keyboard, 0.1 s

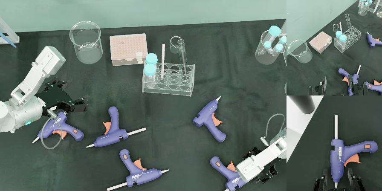R 298 1036 275, -29 94 -17, -56 -2 83, 46. L -164 825 411, 51 64 58, 75 0 -66, 51. Camera 1071, 0 90 44, 100 0 0

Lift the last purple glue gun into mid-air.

R> a4 r9 w10 i1 q1 l1 x1 L> x1
